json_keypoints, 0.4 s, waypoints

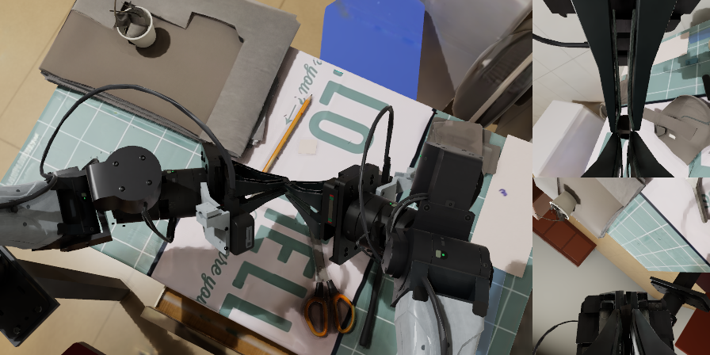R 365 52 175, -18 83 -53, -58 -53 -62, 9. L 355 76 164, 76 -62 -19, -58 -52 -62, 7. Camera 239 -16 826, 17 16 -97, 69 -73 0
{"right": {"points": [387.1, -47.0, 239.3, 373.2, 59.7, 184.4, 356.7, 44.5, 166.5]}, "left": {"points": [264.1, 149.8, 187.1, 347.6, 68.6, 155.4, 363.4, 82.7, 172.2]}}

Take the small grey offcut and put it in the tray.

{"right": {"points": [387.1, -47.0, 239.3, 372.5, 59.1, 183.7, 357.3, 45.1, 167.2]}, "left": {"points": [264.1, 149.8, 187.1, 341.7, 63.3, 149.1, 369.2, 87.9, 178.5]}}
